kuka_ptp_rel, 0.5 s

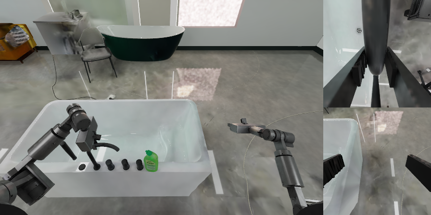R joints 107 -69 -70 -78 14 53 -9, 711 -502 230, 74 2 -67, 1 -100 -3, 96. L joints 54 69 -55 -89 -32 113 37, 533 383 263, 0 0 -100, -100 -7 0, 23. Torso joints 68. Base. Camera 58 0 1041, 71 0 -70, 0 -100 0

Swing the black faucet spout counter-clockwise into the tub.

L: PTP_REL {A1 -1.44, A2 2.87, A3 -4.25, A4 5.06, A5 4.53, A6 0.39, A7 -14.69}
L: GRIP(11.7)
